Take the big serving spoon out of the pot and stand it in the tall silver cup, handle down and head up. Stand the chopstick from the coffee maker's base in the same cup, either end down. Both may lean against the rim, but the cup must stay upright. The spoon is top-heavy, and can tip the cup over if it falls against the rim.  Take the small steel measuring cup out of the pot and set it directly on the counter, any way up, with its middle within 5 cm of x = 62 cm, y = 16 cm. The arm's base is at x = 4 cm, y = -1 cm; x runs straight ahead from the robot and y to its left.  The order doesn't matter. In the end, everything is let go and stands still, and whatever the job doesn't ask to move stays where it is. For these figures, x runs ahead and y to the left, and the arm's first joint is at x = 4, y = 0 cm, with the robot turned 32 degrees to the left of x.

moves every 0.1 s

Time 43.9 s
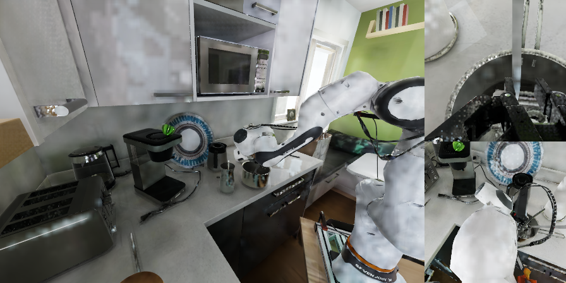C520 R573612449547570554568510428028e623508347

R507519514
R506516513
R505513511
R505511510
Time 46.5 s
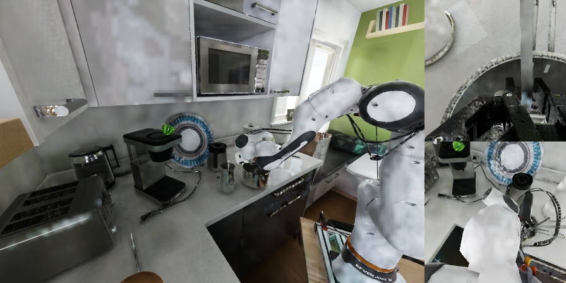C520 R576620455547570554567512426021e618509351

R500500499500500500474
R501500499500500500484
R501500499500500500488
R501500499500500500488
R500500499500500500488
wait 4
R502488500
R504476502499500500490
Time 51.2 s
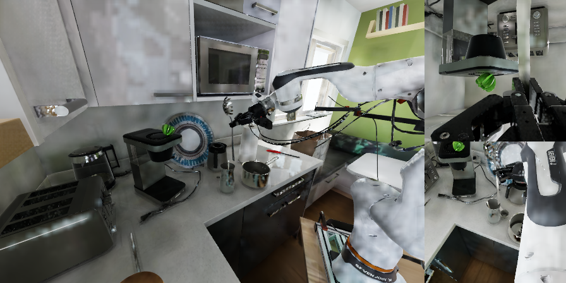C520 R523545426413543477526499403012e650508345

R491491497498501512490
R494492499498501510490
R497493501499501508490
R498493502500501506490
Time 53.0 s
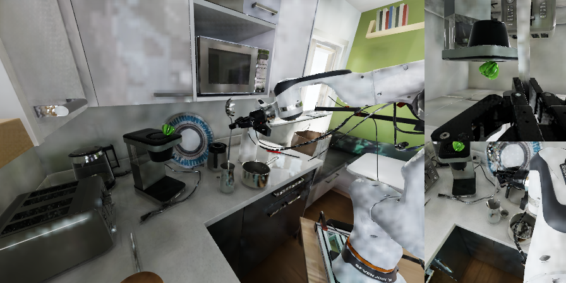C520 R522547427407529478524500403012e653508346

R516535501498499508490
R513535498498498508490
R510535497498497508490
R509539498498497508490
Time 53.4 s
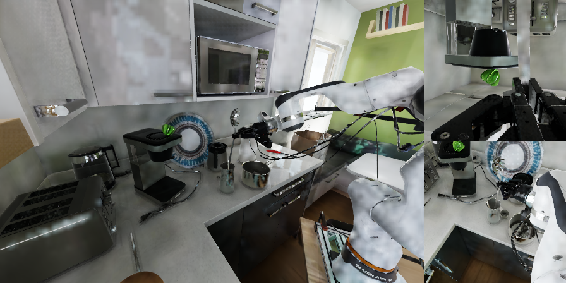C520 R527561427405520478523500403012e654509349

R506529499499498506490
R504531501499498505490
R503532501499498505490
R503536502499498506490
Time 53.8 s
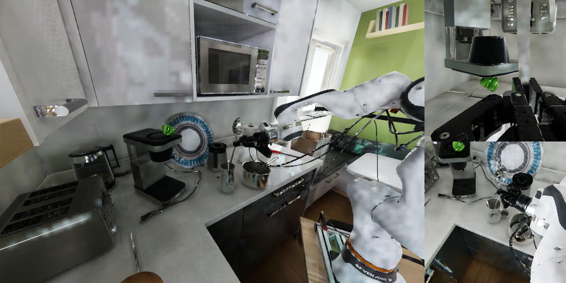C520 R529570427404515478523499403012e650509351

R503531502500498504490
R502528503500498503490
R501523503500498503490
R501520503500498503490
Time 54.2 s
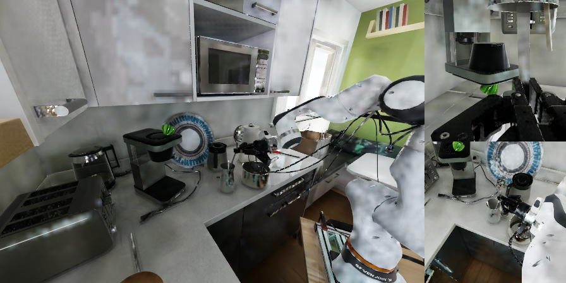C520 R530581427403509477523499403012e640508353

R502518503500498502490
R502516503
R501512503
R501510502501498502490
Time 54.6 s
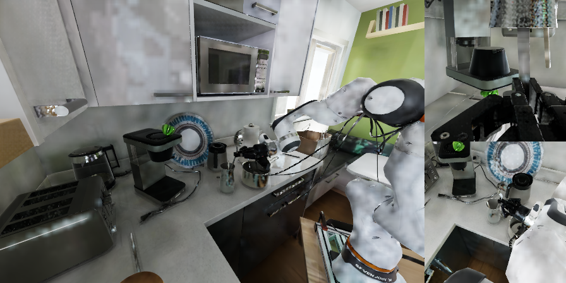C520 R530586427403508477523499403012e631508353

R502508502500498502490
R503508502
R504508503
R504505503
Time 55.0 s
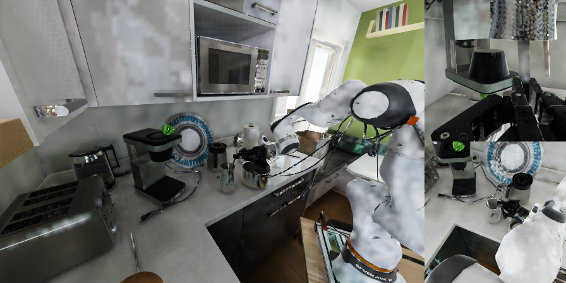C520 R530589427403508477523500403012e624509354

R504502503
R504499502
R504497502
R504497502
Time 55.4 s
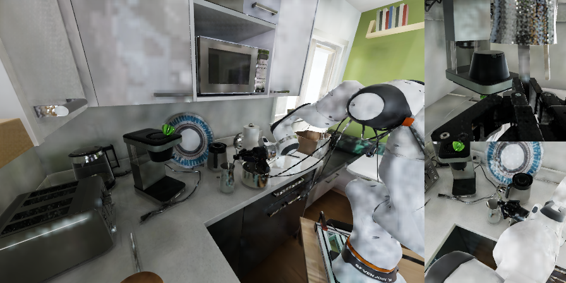C520 R530590427403508477523499403012e622509354

R504497502
R503498502
R501498502
hold
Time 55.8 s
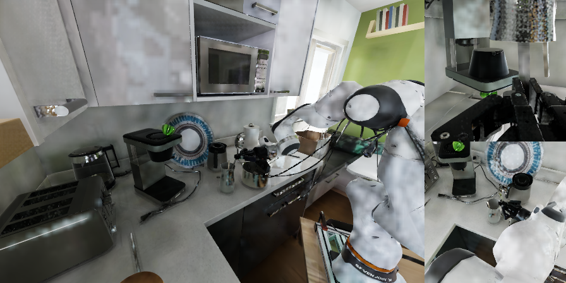C520 R531589428403506476524500403012e621510354

R498499500
hold
hold
hold
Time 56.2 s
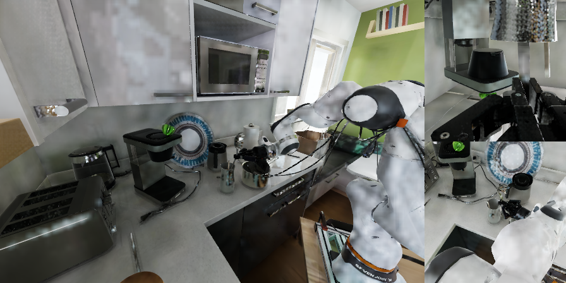C520 R530589428403507476524500403012e620510354

hold
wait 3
R500500499500500501524
R500500499500500501524
R501500499500500501524
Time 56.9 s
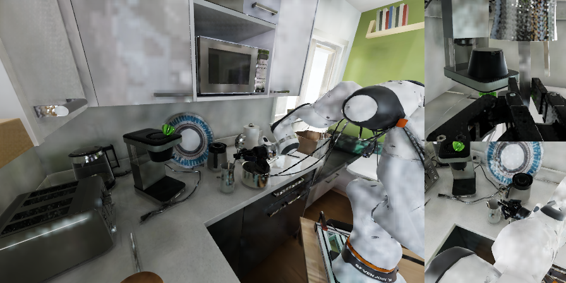C520 R530589428403506476524500403025e620510354

R501501500500500500515
R500501500500500500506
hold
hold
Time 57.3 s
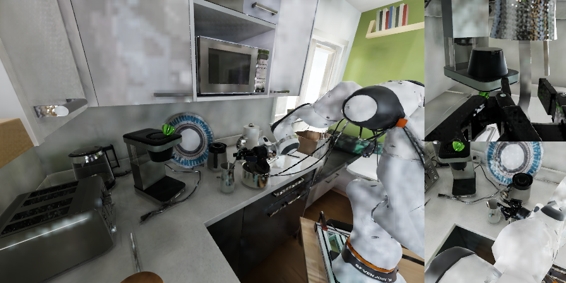C520 R531589428403506476524500403036e620510354

hold
hold
hold
hold
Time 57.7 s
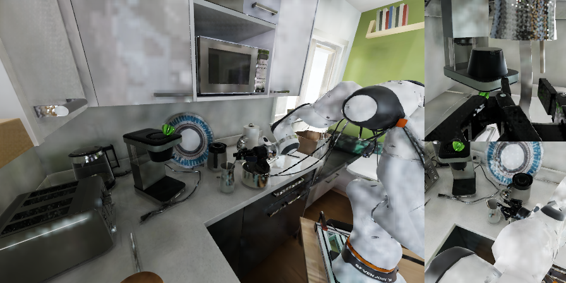C520 R531589428403506476525500403036e620510354

hold
R509500503500500497500
R518499505501500495500
R530497508502500491500
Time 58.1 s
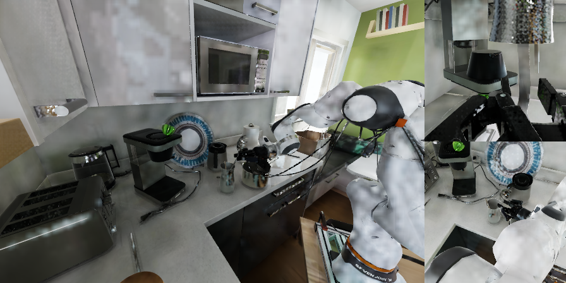C520 R533590428404509475525500403036e622509354

R537494510502500490500
R534488510502501492500
R531486508502501494500
R526488506501501495500
